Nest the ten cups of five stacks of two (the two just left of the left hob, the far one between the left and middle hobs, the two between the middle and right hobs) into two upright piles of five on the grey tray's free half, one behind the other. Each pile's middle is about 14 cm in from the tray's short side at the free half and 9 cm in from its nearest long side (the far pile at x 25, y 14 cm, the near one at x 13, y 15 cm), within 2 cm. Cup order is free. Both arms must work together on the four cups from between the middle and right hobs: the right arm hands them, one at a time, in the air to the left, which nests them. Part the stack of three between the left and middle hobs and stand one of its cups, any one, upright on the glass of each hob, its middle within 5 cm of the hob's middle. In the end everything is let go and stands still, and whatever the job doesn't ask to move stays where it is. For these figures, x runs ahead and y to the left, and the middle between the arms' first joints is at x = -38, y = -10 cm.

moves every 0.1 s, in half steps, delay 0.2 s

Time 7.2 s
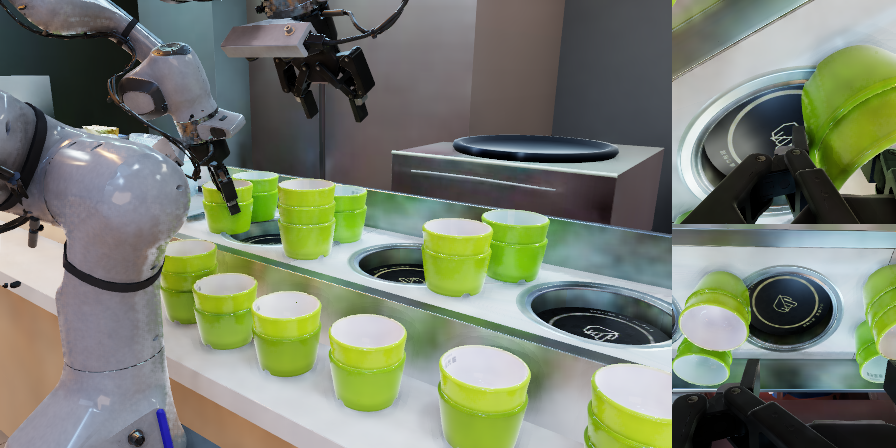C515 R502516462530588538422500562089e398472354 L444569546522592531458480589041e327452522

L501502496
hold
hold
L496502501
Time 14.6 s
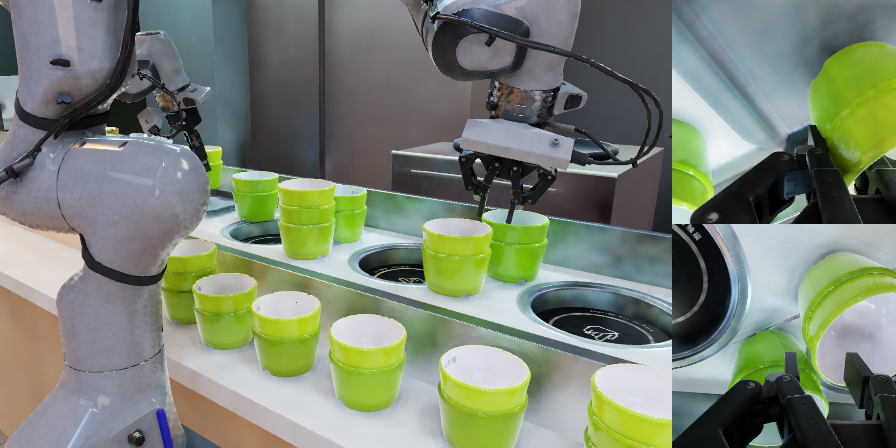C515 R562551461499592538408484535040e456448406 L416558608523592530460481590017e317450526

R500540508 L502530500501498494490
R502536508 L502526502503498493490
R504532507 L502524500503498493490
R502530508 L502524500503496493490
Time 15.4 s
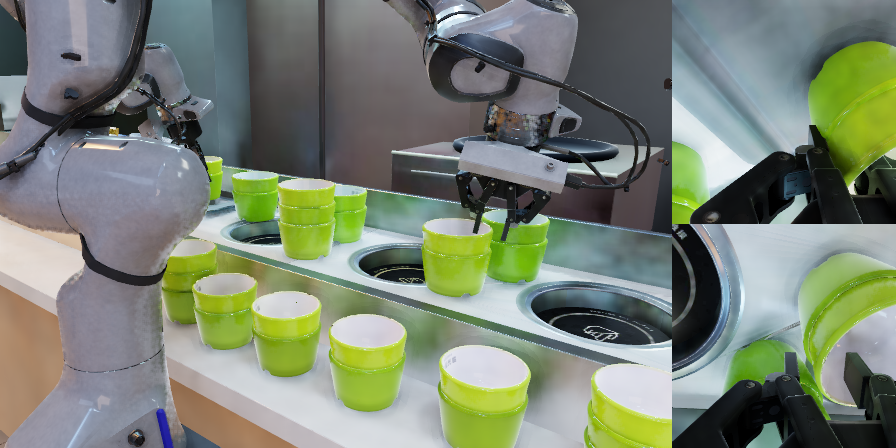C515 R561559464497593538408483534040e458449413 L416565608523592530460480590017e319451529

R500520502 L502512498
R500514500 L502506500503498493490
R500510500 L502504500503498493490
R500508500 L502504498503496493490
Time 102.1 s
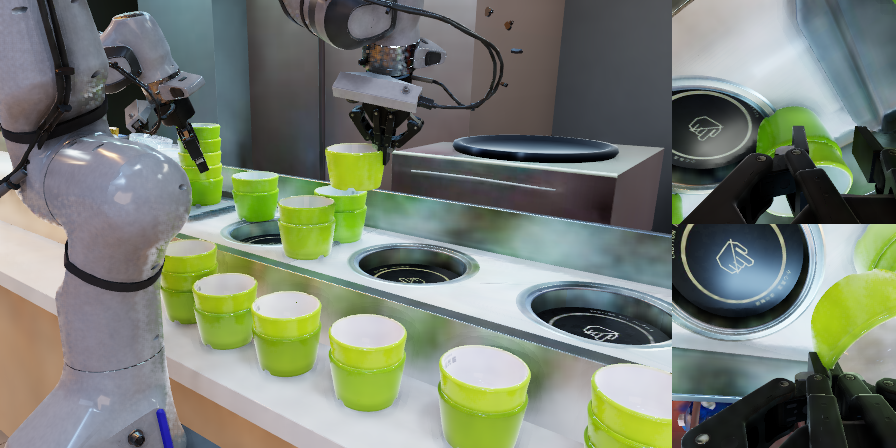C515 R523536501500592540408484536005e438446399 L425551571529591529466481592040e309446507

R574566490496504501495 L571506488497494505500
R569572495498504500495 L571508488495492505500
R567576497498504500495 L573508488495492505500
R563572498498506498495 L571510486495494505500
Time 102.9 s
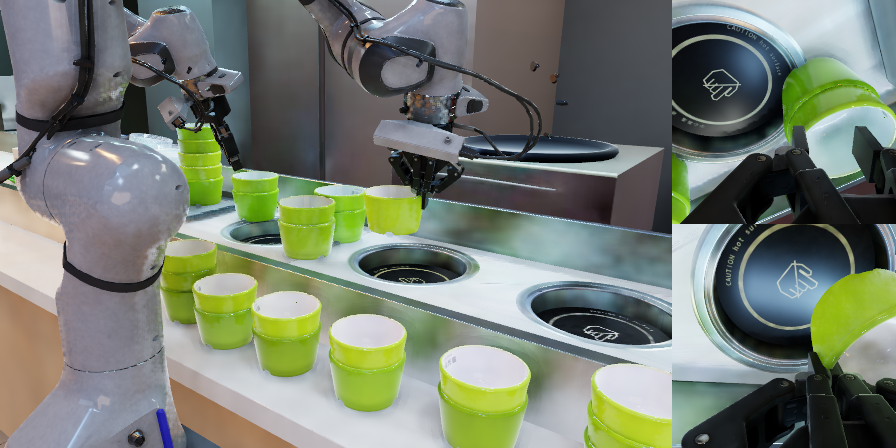C515 R539556495501593537410485541005e450447410 L444549568526591531461481590040e320449518

R533520503502502500495 L526514488497498505500
R531520503 L524512488
R531520503 L522512489
R530518504 L518512490
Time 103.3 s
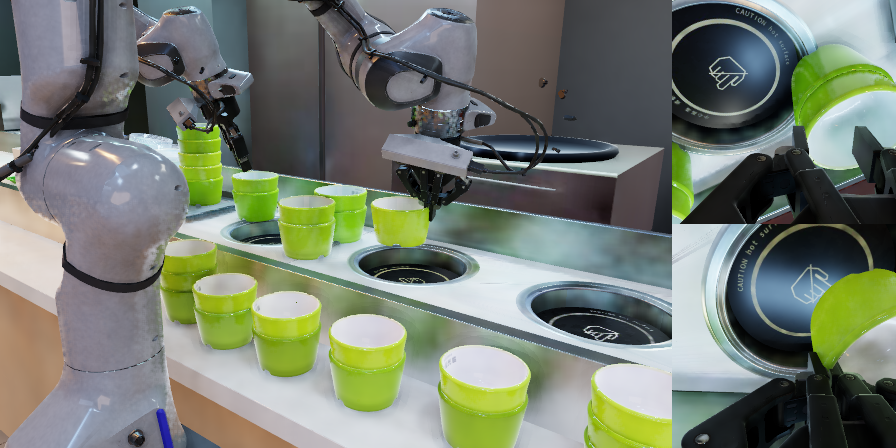C515 R542560494502593537411485542005e453448413 L449549567526591531460481589040e323451521

R530518504 L516512490
R530516504500502500495 L516512488
R528516504 L516512488499498504500
R526510505 L512512489
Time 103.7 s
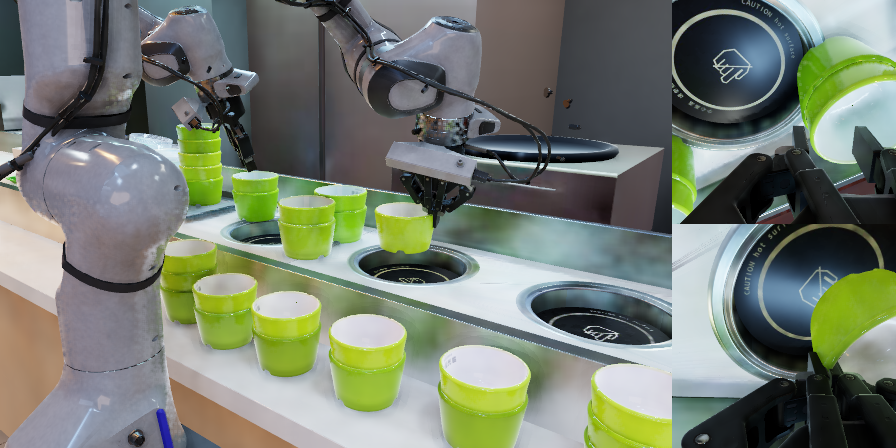C515 R544563494502593537411485542005e454449414 L451549567526592531459481589040e325452522

R522506505 L506514490
R520502506 L503514493497500507500
R518500506 L501512494497500507500
R518500506 L501512494499500506500
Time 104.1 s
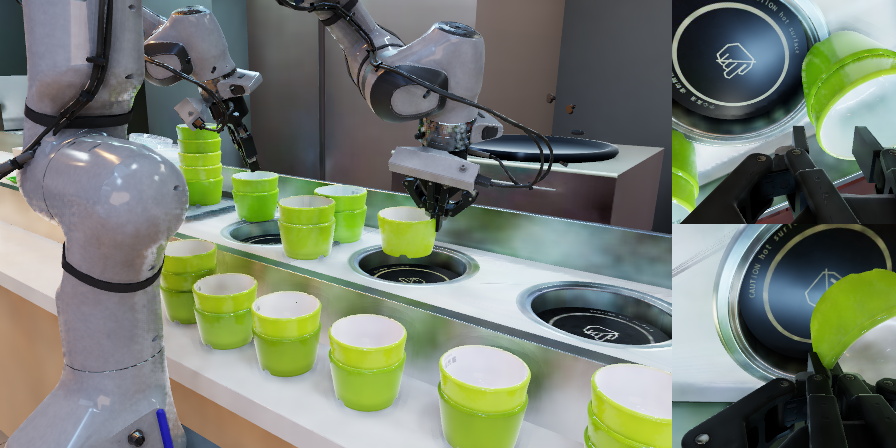C515 R545564493502593537411485543005e456449415 L453549566526591531458481589040e326452523

R518500506 L500512492
R515502505 L501512494
R509502504 L500508498
R503502503
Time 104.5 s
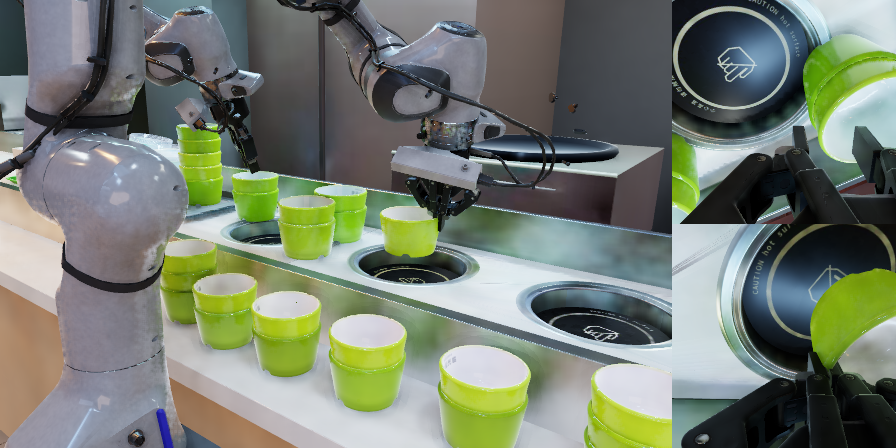C515 R546564494502593537411485543005e456449416 L453550565524592531459481589040e327453524

R498502502
R495500503
R494498501
R496498501
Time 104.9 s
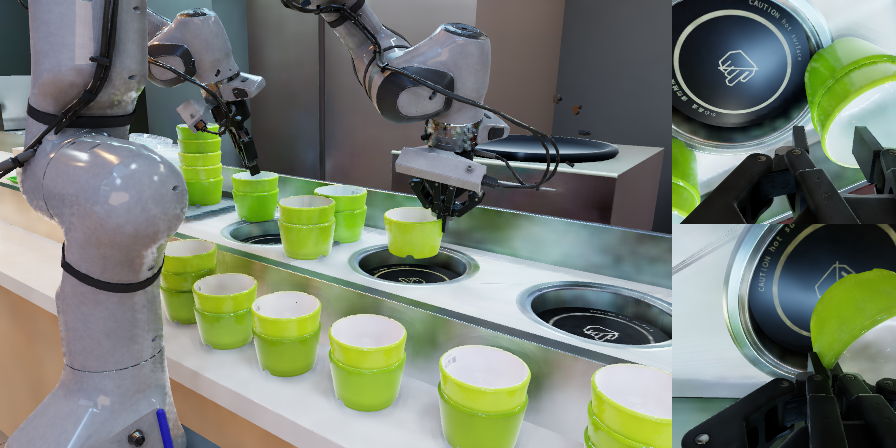C515 R548565494502593537411485543005e457450417 L453551565523592531459481589040e328453524

R496498499
R498498498
R498498498
R496498499
R496498499
R496518499 L504522507
R496536499 L508546517
R498552498 L513566522
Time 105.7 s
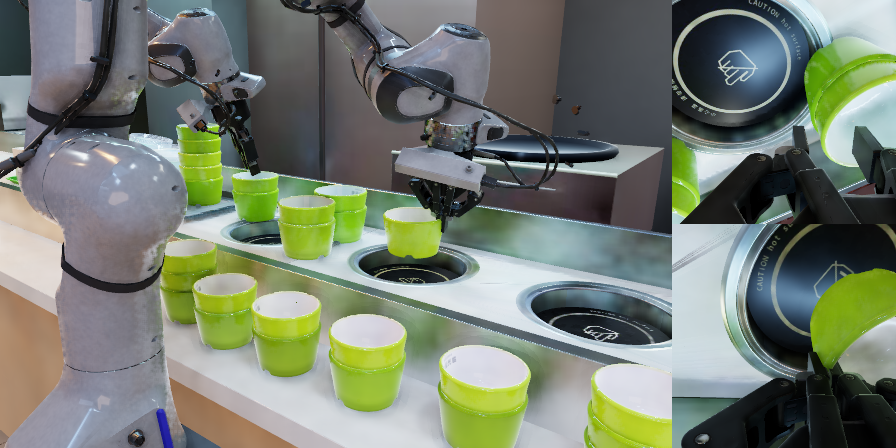C515 R547565494502593537411485543005e457450417 L453551566523592531459480589040e328453524

R499560496 L519572520
R503558495 L524566517495502495500
R505544495 L523544511495502495500
R505536495 L523532509497502495500
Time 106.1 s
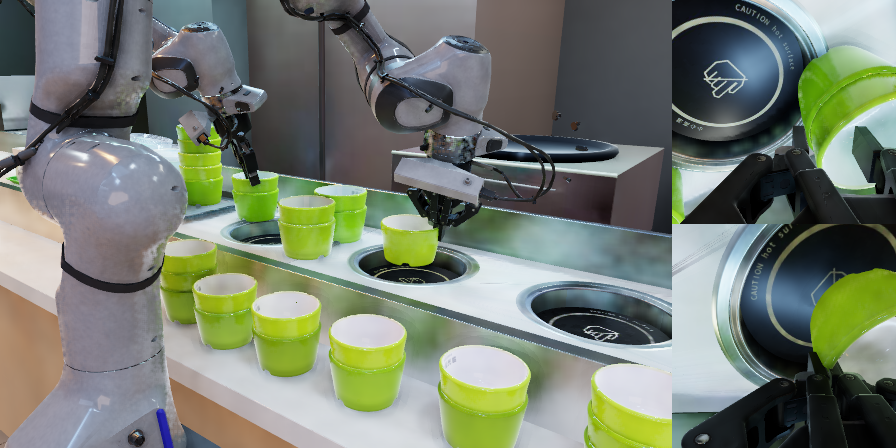C515 R546570495500593538411483542005e459451419 L452559569521592532459479589040e331455527

R505528497 L522524507
R505526497 L520522506
R505524495 L519522504
R505524495 L517522504
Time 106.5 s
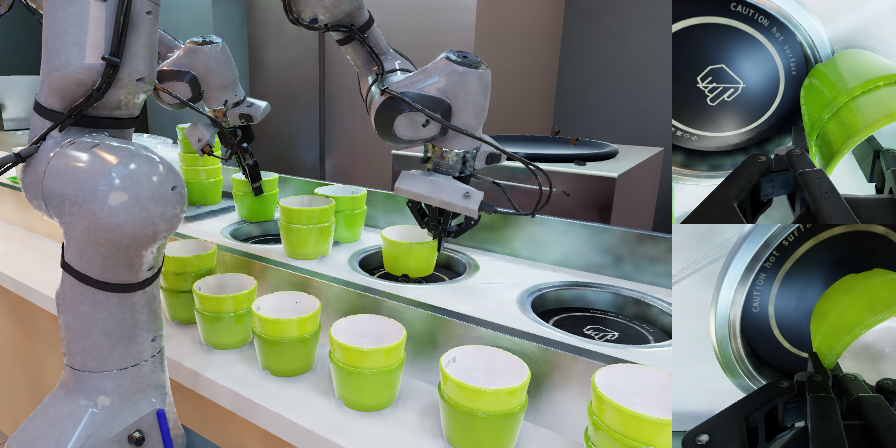C515 R546575495500593538411482542005e461452421 L454564571521593531459479589040e334457530

R505524495 L517522504
R505526495 L518522506
R505524493 L517520504
R505518493 L517514502
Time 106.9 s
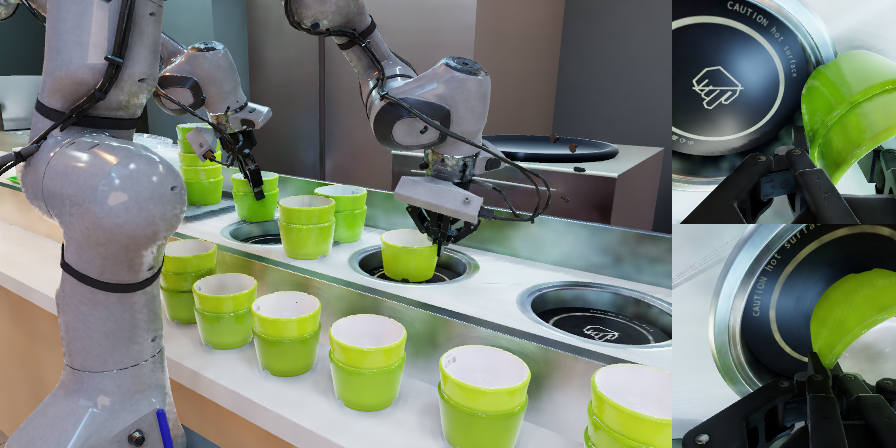C515 R546577495500593538411482542005e462453422 L454567572521593531459479589040e335458532

R505514493 L516508498
R505510493 L514504499
R505508495 L514502497
R505508495 L512502497
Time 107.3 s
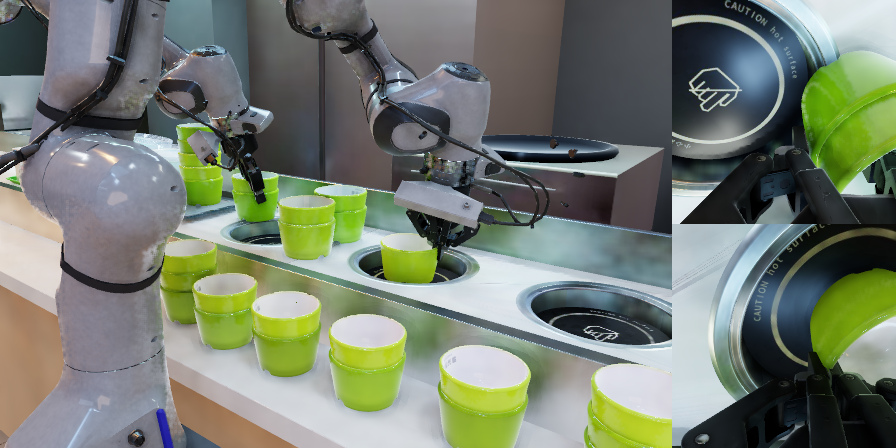C515 R546578495500593538411482542005e463453423 L455569572521593531459480589040e336459532

R503508495 L510504498
R501506496 L506504499
R499504496 L504502499
hold
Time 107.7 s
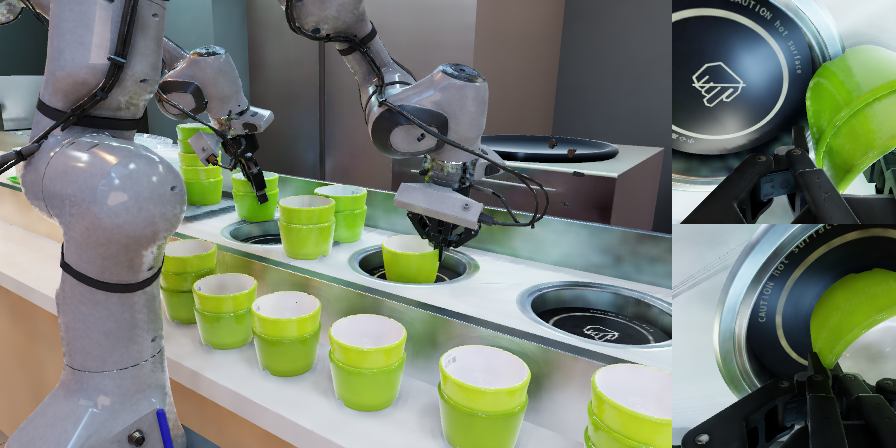C515 R547579495502593537411484543005e463453423 L456569572523592531459481589040e336460533

hold
hold
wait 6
R498496500498500500534 L498500500500500500460
R500496500498500500534 L498502502500500500460
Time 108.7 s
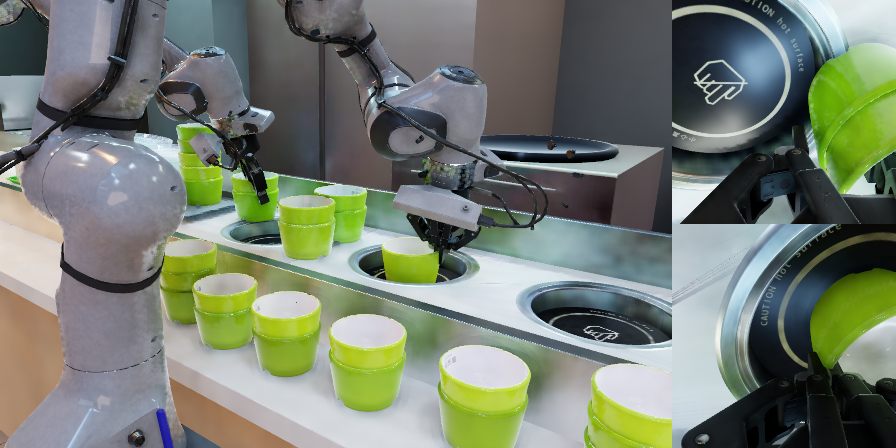C515 R547580494502593537411485543005e463453423 L457569572524592530459481589040e337460533

R499480494498500500533 L498502502500500500464
R499464488498500500523 L498502500500500500473
R495438477498500500513 L498502500500500500483
R488420466 L498502500500500500484
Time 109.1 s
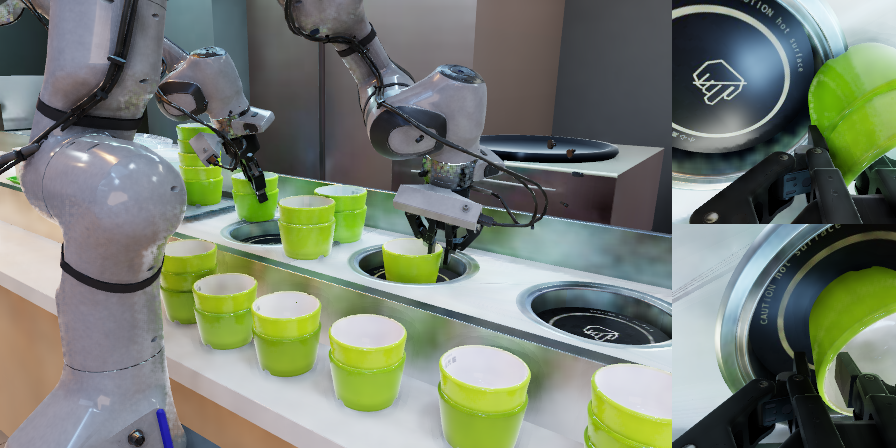C515 R547579494502593537411485543031e462453422 L457569572524592530459481589017e337460533

R482432467 L498502500500500500484
R465440471497502505500 L498482500
R450452476497502507500 L498464498
R439464483495502507500 L494434499
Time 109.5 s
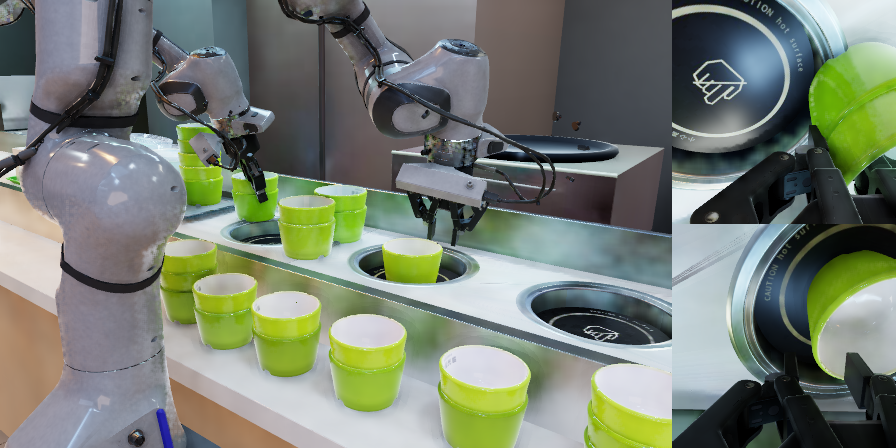C515 R548569493504592538410486542040e458450418 L457569572524592530459481589017e337460533

R434472490495502505500 L489406498
R447482491495500505500 L487410497
R443486494495500503500 L463410492
R444488496495502503500 L442418488501506504490
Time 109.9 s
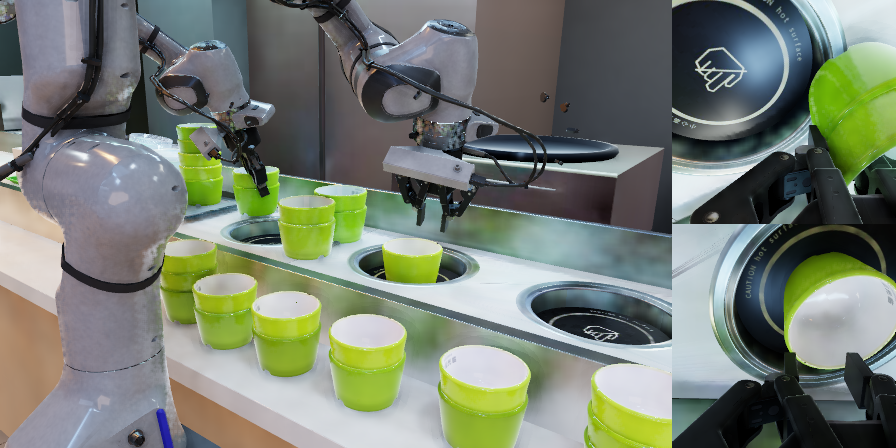C515 R542563493503592539411485543040e453448413 L458564572525592530458482589017e335459532

R438486497495502503500 L419430485499508504490
R434482500 L398438484501508506490
R435480502 L387444482501508506490
R436480500 L383448481503508503490
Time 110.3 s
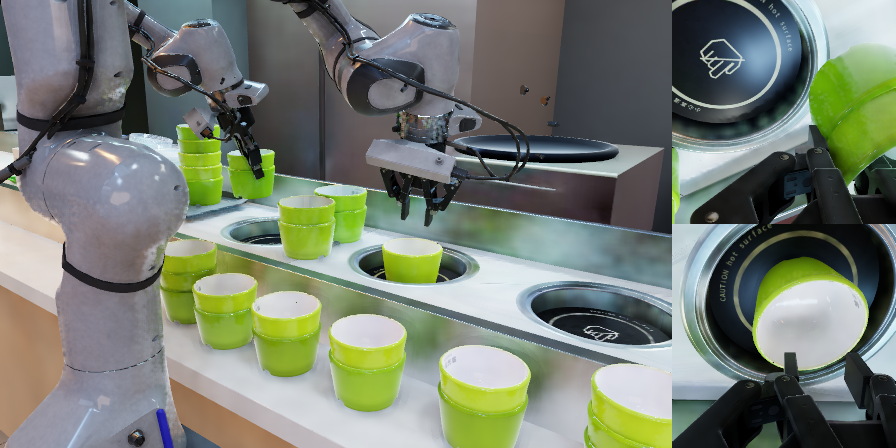C515 R535561494502592539411485542040e449447410 L454554572526592529459483590017e329454527

R436482500 L383450483502508502490
R438482499 L384452487504508501490
R438482499 L384456493504510501490
R439482501 L385458497504510499490
